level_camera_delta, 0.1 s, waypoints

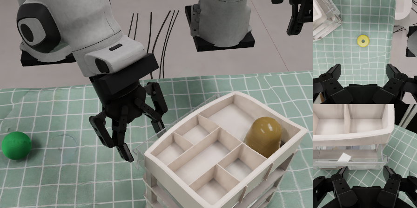R -22 534 371, 37 82 -44, -77 0 -64, 66. L 237 389 557, 2 100 5, -10 -5 99, 85. Camera 689, 0 75 66, 100 0 0

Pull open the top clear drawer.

R472501535502502501485
